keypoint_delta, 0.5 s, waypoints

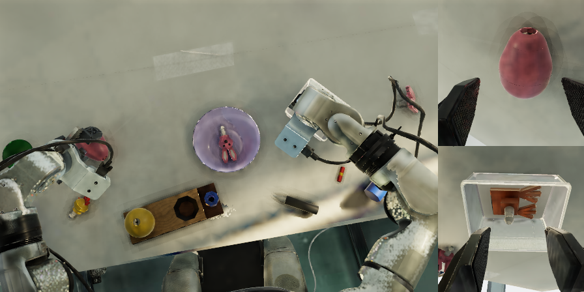R 187 757 237, 21 94 27, -80 1 61, 48. L -253 761 165, 11 89 43, -68 38 -63, 68. Camera 822, 0 98 22, 100 0 0

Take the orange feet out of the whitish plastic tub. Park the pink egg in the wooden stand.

R514546508489501506511500493 L500536516500498498494504494
